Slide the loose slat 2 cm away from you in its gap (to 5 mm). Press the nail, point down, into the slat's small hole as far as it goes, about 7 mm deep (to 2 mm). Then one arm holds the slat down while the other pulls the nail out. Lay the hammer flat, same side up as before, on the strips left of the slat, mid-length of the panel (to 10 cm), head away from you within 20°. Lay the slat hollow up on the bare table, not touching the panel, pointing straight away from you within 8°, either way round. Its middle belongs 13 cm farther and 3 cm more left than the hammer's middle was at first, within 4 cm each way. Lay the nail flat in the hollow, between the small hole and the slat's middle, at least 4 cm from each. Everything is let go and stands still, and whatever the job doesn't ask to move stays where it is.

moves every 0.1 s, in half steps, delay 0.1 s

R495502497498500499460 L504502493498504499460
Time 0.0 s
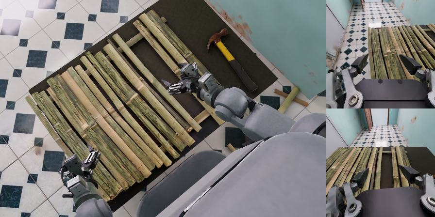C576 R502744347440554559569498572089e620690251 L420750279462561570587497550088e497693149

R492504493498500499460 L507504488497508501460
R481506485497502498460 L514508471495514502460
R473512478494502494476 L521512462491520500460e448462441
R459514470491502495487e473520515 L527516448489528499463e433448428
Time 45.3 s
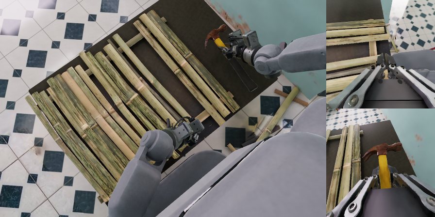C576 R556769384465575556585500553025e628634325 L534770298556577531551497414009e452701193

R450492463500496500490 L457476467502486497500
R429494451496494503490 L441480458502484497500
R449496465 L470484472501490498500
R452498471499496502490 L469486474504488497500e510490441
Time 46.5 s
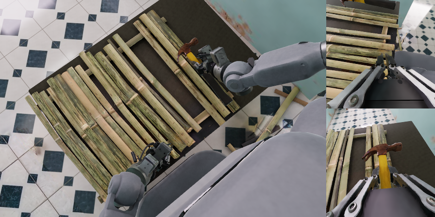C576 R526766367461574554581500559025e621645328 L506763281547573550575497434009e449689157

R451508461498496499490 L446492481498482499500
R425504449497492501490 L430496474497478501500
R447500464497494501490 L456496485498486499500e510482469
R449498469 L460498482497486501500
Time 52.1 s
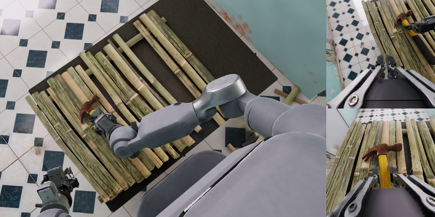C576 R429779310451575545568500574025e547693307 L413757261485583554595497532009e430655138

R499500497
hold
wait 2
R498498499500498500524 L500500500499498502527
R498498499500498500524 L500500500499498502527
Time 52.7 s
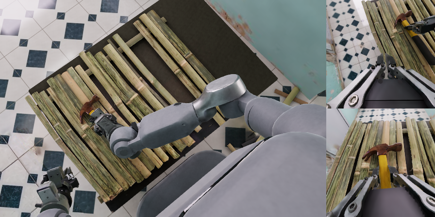C576 R429779309451575545567500574026e547693307 L412757261484583554595497532012e430655138

R502500501500500500521 L506500501501500498520
R507506504499502497507 L504500500501500498506
R506506501
R503504502
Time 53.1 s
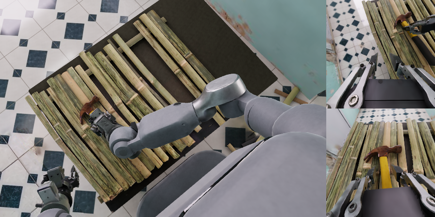C576 R428778309450575544567500574047e547692307 L413757261484583554595497532035e430655138

R503504502
R503502502
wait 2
R501492498
R504484497
R507466495499498502500
R511454497498498503500 Le485488506
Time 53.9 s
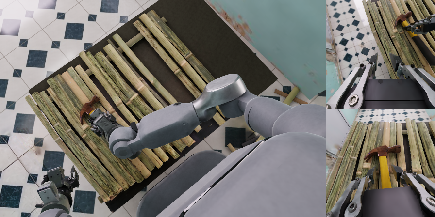C576 R429777309451575544567500574047e547692307 L413757261484583554595497532035e430655138

R519446504492500510500 Le483484506
R525444509486500513500
R537456520480502519500 L505500507
R544466524476502523500 L512502516500498500500
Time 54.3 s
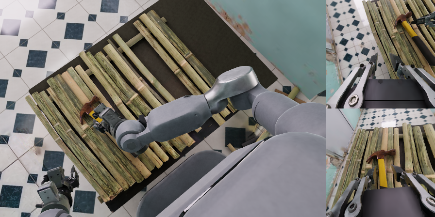C576 R433766309446575539566510574047e558690313 L413757261484583554594497533035e429655139

R554474530474502522500 L524502534499494502500
R555474533473502524500 L535504547500490500500
R551476531476502523500 L546502562503490499500e504560541
R550482530479502521500 L544502561500490500500e500556550
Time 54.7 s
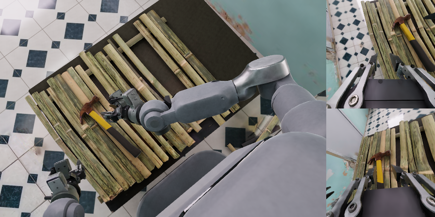C576 R442760314433570525563535569047e577686319 L417758268480583553592498538035e432665143

R537486523485500515500 L540502552500494500500
R537486523483500514500 L540502552501494498500
R536480522480502519500e567480494 L541506553500490500500e504548555
R538486526485502515500e559484489 L539506549500492500500e492534555
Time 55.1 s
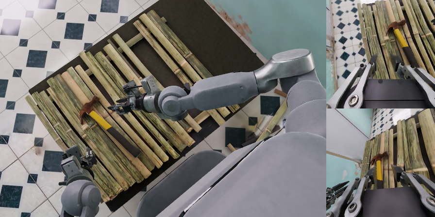C576 R449756318424564515557553563047e591681321 L425759279476582551589498545035e435676152

R540490522483502514500 L537506548500492500500
R540484522479502518500 L537506553500490500500
R540490527483502514500 L540508547499492497500e501532560
R541492530484502512500 L536508546498492499500e491524566
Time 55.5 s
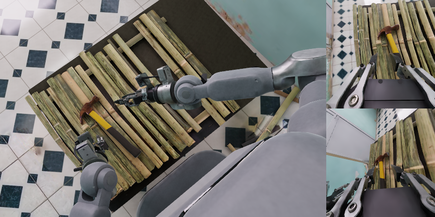C576 R456752322417555507550567554047e602677320 L433759290473582550586497551035e439687163

R539486524481502517500 L534508553498490503500
R540492527485502515500 L539508549500492500500
R541496525483502514500 L535510545500492500500e501520564
R541488525480502516500 L532508550499490502500e499518575
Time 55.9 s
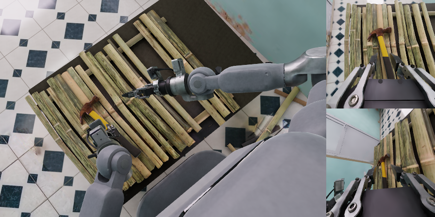C576 R462749326411545501541580545047e609672320 L441760300470582548582497557035e442694176

R540494527484502512500 L535508547497494501500
R542494528483502514500 L534512546497492501500
R543486526479500518500 L534516549499490502500
R538496526484502512500 L529514539499494502500e506506558
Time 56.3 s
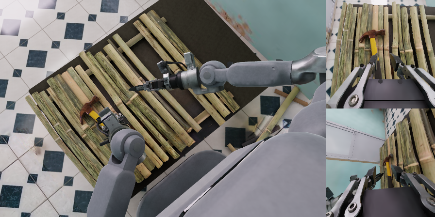C576 R469745329406533495530590532047e613670319 L448761311467582546578497563035e446698189

R541494530483502514500e512502486 L518526529497494501500e497500551
R547482526477500521500 L515536534498494503500
R535498527484504512500 L513528521
R529500521488502509500 L502534508
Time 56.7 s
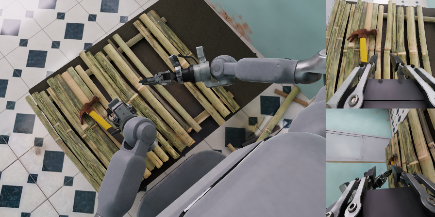C576 R477741335403521492519596519047e615670317 L454765318465582545575496566035e450701199

R528486516482500515500 L498540508
R531492522484502512500 L503542506
R518500512492502507500 L499526502e484492516
R514498508493502505500 L495520502e482490515
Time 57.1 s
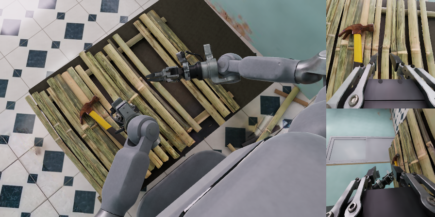C576 R482739338401512490511599509047e615671316 L455772321465583544575496566035e452701202

R514494508492500507500 L494520503
R516496509492500507500 L495522502
R513498510494500506500 L496518503
R510496506494500506500 L495516502
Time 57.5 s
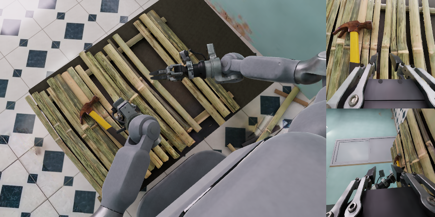C576 R485738340401506490506600504047e615671316 L455775321465583544575497566035e451701204

R505498503 L494512499
R505498503495500504500 L496512500
R509494505494500506500 L495514502
R508498507e493492512 L495512502e484492512
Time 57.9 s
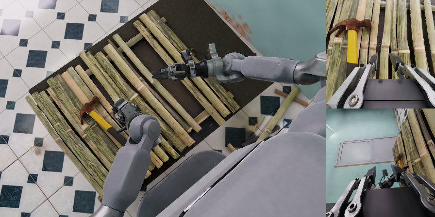C576 R487737341401502490502600500047e614672316 L456778322465583544575497566035e451701204

Re495490513 L491506500e481490510
L490502497
L490504494
L491504495
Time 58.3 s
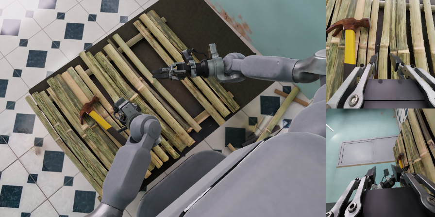C576 R487737341401502490502600499047e613671317 L456778323465582544575496566035e451700206

L491504495
L493502496
L497500498
hold
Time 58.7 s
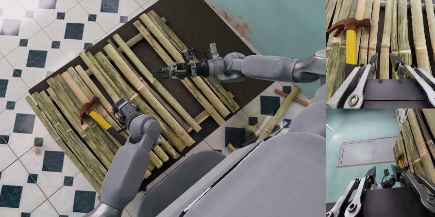C576 R487737341401502490502600499047e614671317 L455779322464582544575497566035e450700206

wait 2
L500502500
L499504502500504500500
L500508504498506499500
L500512504498508499500
L503514504
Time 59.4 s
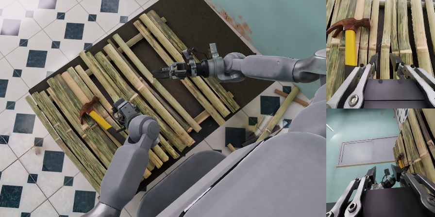C576 R487737341401502490502600499047e614671317 L455780323466583544577497564035e449700206

L500516500
L499512502
L501510503e490494506
L503512502e490494506
